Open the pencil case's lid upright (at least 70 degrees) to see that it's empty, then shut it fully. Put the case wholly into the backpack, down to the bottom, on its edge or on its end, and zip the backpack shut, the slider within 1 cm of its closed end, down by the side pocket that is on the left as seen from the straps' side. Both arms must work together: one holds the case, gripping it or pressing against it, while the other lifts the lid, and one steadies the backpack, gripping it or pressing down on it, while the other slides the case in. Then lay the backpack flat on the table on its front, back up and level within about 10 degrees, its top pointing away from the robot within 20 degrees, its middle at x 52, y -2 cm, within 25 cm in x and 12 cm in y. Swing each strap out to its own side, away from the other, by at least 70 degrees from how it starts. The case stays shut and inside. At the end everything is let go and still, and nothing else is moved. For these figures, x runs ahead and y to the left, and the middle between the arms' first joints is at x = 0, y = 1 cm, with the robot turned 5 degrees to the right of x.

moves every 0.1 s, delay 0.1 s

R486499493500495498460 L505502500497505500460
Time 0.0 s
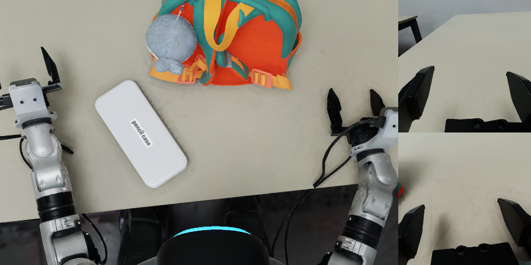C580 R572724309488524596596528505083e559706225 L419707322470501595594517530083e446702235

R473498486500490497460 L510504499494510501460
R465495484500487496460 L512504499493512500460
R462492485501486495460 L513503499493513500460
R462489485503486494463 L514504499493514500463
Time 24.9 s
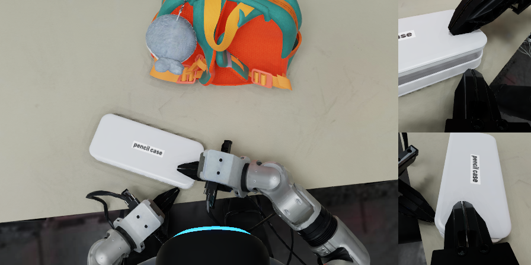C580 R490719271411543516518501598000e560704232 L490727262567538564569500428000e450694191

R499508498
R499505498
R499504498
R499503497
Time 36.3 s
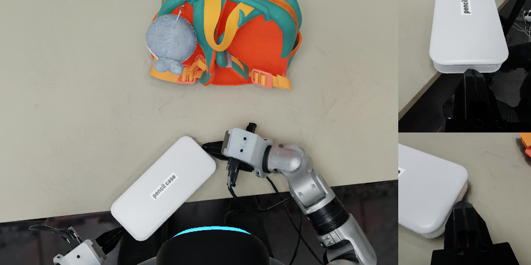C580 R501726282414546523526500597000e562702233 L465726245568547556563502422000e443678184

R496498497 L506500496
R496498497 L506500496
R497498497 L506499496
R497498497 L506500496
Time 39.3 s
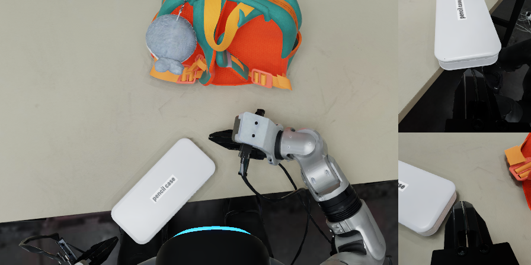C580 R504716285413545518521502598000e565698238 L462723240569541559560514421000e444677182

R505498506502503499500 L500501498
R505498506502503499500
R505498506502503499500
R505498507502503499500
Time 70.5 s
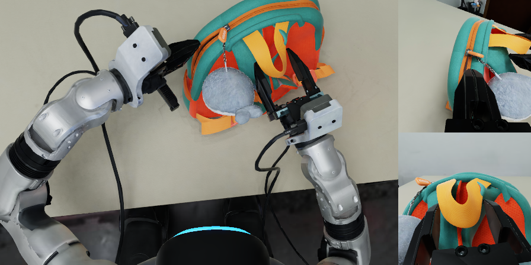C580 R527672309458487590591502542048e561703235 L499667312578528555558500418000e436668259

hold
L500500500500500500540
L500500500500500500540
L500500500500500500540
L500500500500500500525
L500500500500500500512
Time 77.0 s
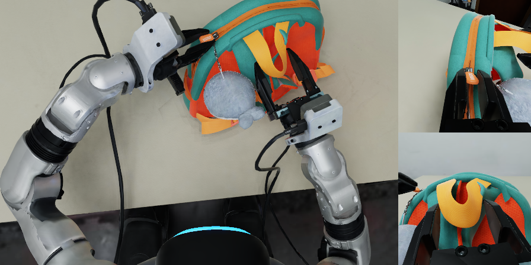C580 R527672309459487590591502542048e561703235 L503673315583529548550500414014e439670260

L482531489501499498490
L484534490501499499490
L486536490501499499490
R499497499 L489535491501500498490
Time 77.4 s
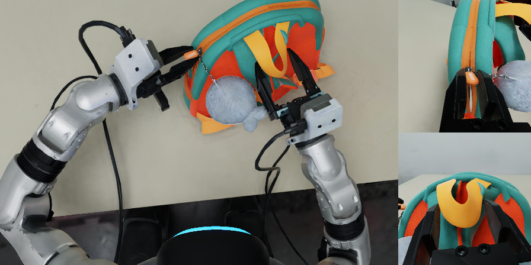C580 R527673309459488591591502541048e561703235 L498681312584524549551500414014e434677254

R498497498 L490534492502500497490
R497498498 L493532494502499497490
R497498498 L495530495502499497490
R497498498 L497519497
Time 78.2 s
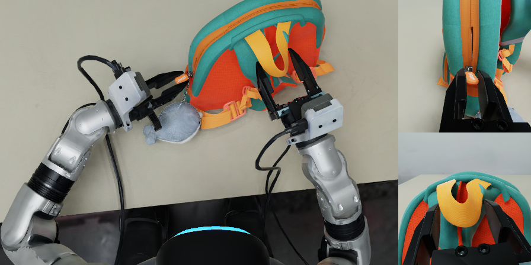C580 R527673309460488591591502541048e561703235 L494699308585517550551499414014e434687245

R498498499 L500510500502499499490
R498498499 L500510500
R498499499 L500507499
R498499499 L500507499
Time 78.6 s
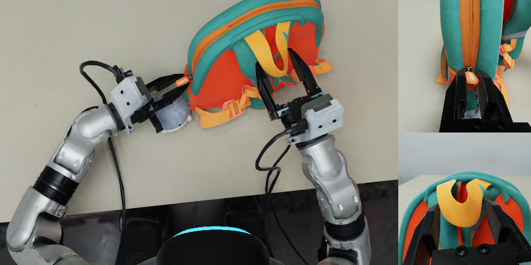C580 R527673309459488591591502541048e561703235 L494702308585515551551500414014e436690244

R498498499 L500509499500500499490
R498498499 L500512500
R498499499 L500511499
R497499499 L499511499497499502490
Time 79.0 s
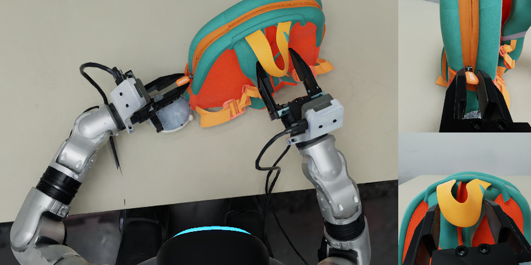C580 R527673309460488591591502541048e561703235 L494702308586511551551501414014e436691244

R497499499 L499510498497499502490
R497499499 L499510498497499502490
R497499499 L499510498497499502490
R497499499 L499510498497499502490
R497499499 L499510498497499502490
R497499499 L499510498497499502490
R498499499 L499510498496499502490
R498499499 L499506498496499501540
R498499499 L499503498496499501540
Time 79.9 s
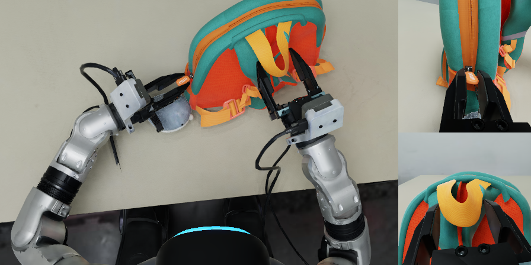C580 R527673309459488590591502542048e561703235 L494703309585512551552501414018e436691244

L496496494499501500540
R504499502 L494493489500503499540
R505499502 L495487489502504492527
R505500503500503500490 L497482493504504486512
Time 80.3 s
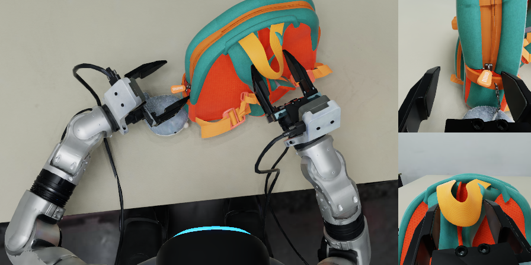C580 R525672308456487589589502545048e561703235 L491704308583516553554501416075e435690243

R505500503 L497474500506503480500
R506500503500503499490 L498472503507503478500
R506500503500503499490 L500472504507502478500
R506500503500503499490 L503472505508502478500
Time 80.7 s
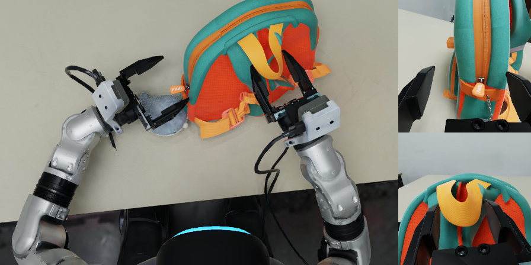C580 R525672308455487589589502545048e561703235 L490698308586496550550494414082e437693242

R506500503500504500490 L511476507507501484500
R507500503500504500490 L518482509505501489500
R507500503500504500490 L514490505503501495500
R506499503500503499490 L515495504
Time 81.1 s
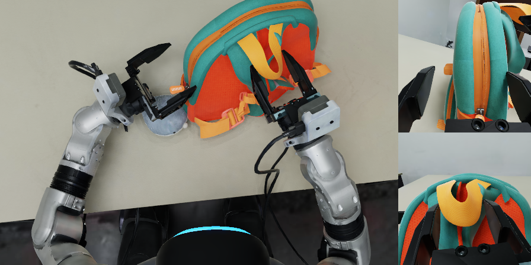C580 R525672308456487589590502545048e561703235 L494691312584477549548491413082e443696245

R504500502 L518497503
R503500502 L521497503
L517499499
R498499499 L517500498500504500500
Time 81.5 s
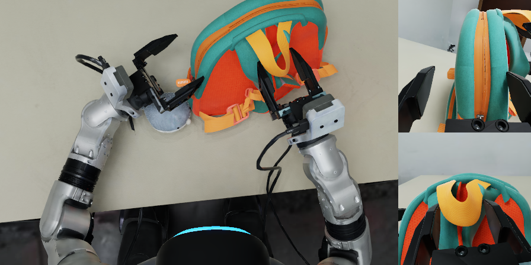C580 R528672309460487591591501540048e561703235 L497689315583475551550491414082e446696248

R496499499 L518500498500504500500
R496499499 L518500498500503500500
R494500498500497500490 L519500497500503500500
R492500497500496500490 L520500497500504500500
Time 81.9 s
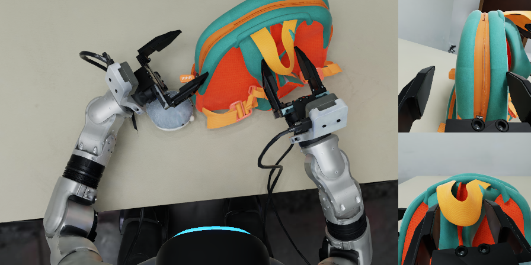C580 R530672310462487592593501538048e561703235 L498689316582475551551491414082e447696249

R491500497500496500490 L521500497500505500500
R489501496500495500490 L519501496499505501500
R487501496500494500490 L517502494499505501500
R487501496499493500490 L515502493499505501500
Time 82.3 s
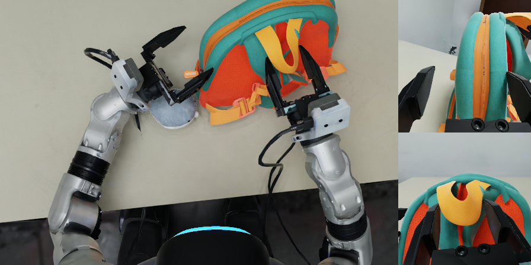C580 R531672310465487593594501535048e561702235 L500688318582474552551492415082e449695251

R486502495499493500490 L515502493500505501500
R486502495499493501490 L515502492499505501500
R486502495499493501490 L515502492500505501500
R486502495499493501490 L515501492499505501500
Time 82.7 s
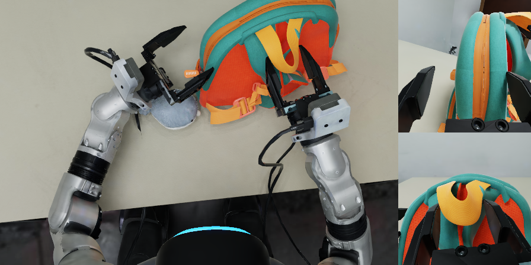C580 R531672310465487593594501535048e561702235 L500688318582474552551492415082e449695251

R486502495499493500490 L514502492500505501500
R486502495499493500490 L514502492499505500500
R486502495499493500490 L514502492500505500500
R486502495499493500490 L514502492499505500500
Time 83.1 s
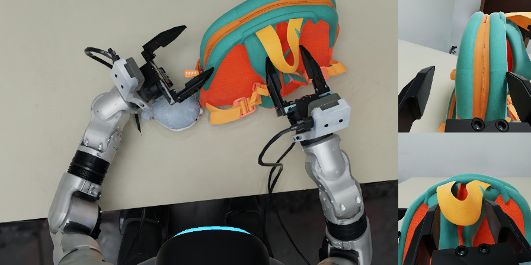C580 R531672310465487593594501535048e561703235 L500688318582475552551492415082e449695251

R486502495499493500490 L514502492499505500460
R486502495499493500490 L515502492499505501460
R486501495499492500490 L511502496499502501460
R484501495500492500490 L507504499498500501460
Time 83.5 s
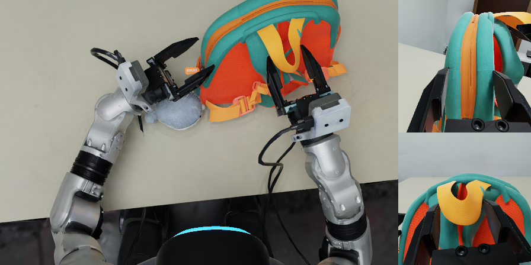C580 R532672311466487593594501534048e561703235 L503687315585473546546493412038e449696251

R484501494500492500490 L505504501498499501462
R485501495500492501490 L503505502497499501479
R488502495499493500490 L502506503497499501500
R489502496499494500490 L505505497498502501500
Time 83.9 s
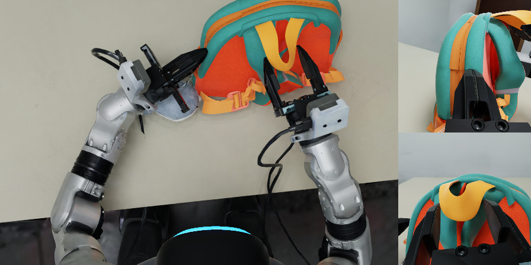C580 R530672310464486592593501536047e561703235 L503687316583474549549493413000e450696251

R490502496499494500490 L506504496
R490502496499494500490 L507503496498503500500
R490502496499495500490 L507503496498503500500
R490502496499495500490 L507504496498503500500
R490502496499495500490 L507504496
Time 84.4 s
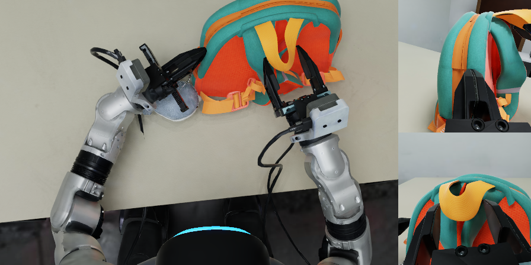C580 R530671310464486592593501537047e561703235 L503688316583474549549492413000e450696251

R490502496499495500490 L507503496
R490502496499495500490 L508503495
R490502496499495500490 L508503495499503500500
R490503496499495500490 L508503495499503500500
R490502496499495500490 L508503495499503500500
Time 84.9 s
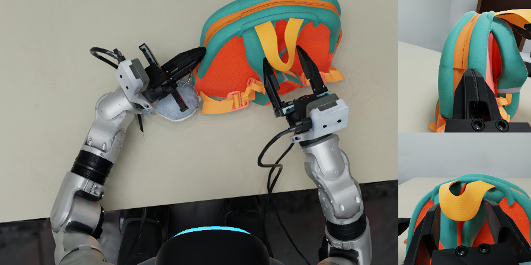C580 R530671310464486592593501537047e561703235 L502688317583474550549492413000e449696251

R490502496499495500490 L508503495499503501500
R490502496499495500490 L508503495499503501500
R490503496499495500490 L498503495499503501540
R490503496499495500490 L490503496499503501540
R491503497499495500490 L488502494499504500540
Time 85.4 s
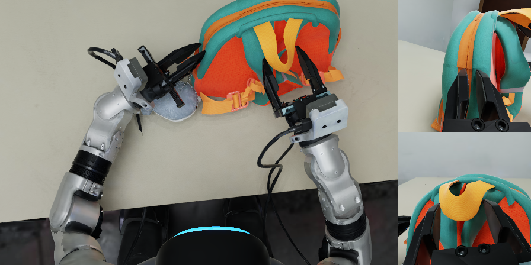C580 R529671310462486592592500538047e561703235 L500688317582475551551492414020e449695251

R494503498498497501490 L491501493499504499540
R497504499 L492499494500503498539
R499504500 L495499496500507498524
R505503503 L494498499501509498508
